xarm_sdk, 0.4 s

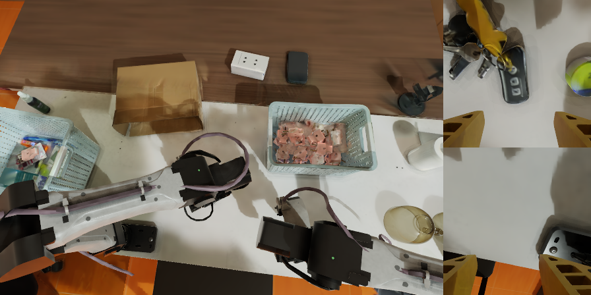R 29 -148 98, -1 -1 -100, 27 -96 1, 49. L 133 70 75, 6 3 -100, 52 -86 1, 53. Camera 53 0 719, 31 6 -95, 8 -100 -4
right.set_servo_cartesian([29.0, -148.1, 98.2, 179.5, 0.6, 15.5])
right.set_gripper_position(444)
left.set_servo_cartesian([133.4, 69.6, 75.3, 179.4, -4.0, 31.3])
left.set_gripper_position(482)

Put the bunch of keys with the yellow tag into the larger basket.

right.set_servo_cartesian([29.0, -148.0, 98.3, 179.6, 0.5, 15.5])
right.set_gripper_position(450)
left.set_servo_cartesian([129.2, 69.5, 34.8, 182.0, -4.2, 33.3])
left.set_gripper_position(432)
